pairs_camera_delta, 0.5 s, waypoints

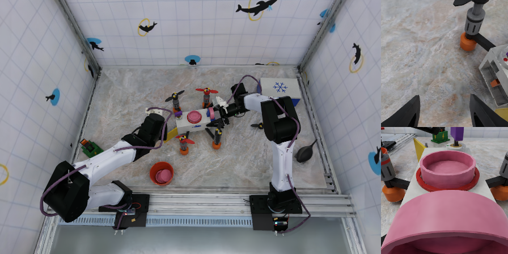R 76 -41 1019, -94 30 17, -18 -84 51, 74. L -137 -11 959, 8 -36 93, 100 8 -5, 46. Camera 950, -2 -49 -87

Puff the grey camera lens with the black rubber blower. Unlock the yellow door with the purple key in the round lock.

R: position x=+1 y=-2 z=+1 rotation rx=-0.1 ry=+0.1 rz=-0.1 grip=-41 | L: position x=-9 y=-34 z=+14 rotation rx=+7.7 ry=+18.0 rz=+20.7 grip=-10
